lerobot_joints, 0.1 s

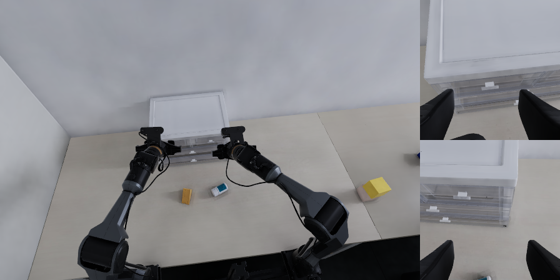R joints 32 94 -83 -24 47 47, 387 -71 260, 65 13 -75, 9 -99 -10, 66. L joints -22 87 -73 13 34 -18, 426 183 280, 74 -11 -66, -13 -99 1, 58. Camera -109 37 1043, 57 -4 -82, -10 -99 -2
{"right_j1.pos": 31.6, "right_j2.pos": 94.3, "right_j3.pos": -83.0, "right_j4.pos": -24.1, "right_j5.pos": 47.3, "right_j6.pos": 46.5, "right_grip.pos": 67, "left_j1.pos": -22.1, "left_j2.pos": 87.1, "left_j3.pos": -73.1, "left_j4.pos": 13.1, "left_j5.pos": 33.6, "left_j6.pos": -18.4, "left_grip.pos": 59}

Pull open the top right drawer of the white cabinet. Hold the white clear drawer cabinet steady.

{"right_j1.pos": 34.2, "right_j2.pos": 101.3, "right_j3.pos": -89.7, "right_j4.pos": -27.1, "right_j5.pos": 50.0, "right_j6.pos": 51.1, "right_grip.pos": 66, "left_j1.pos": -23.1, "left_j2.pos": 89.9, "left_j3.pos": -76.1, "left_j4.pos": 14.6, "left_j5.pos": 34.7, "left_j6.pos": -19.2, "left_grip.pos": 58}
